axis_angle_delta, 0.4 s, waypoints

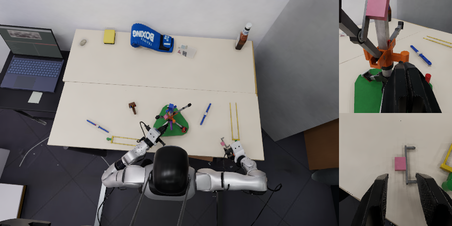R 177 -303 41, 61 37 -70, 52 -86 0, 31. L 246 32 149, 75 -66 -10, -66 -75 0, 0. Camera -13 14 1079, 33 1 -94, 6 -100 1

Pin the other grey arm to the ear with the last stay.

right position: 1.8 1.1 -2.6; rotation: 0.24 0.94 -0.22 0.4; gripper: 3.2
left position: 0.0 0.0 0.0
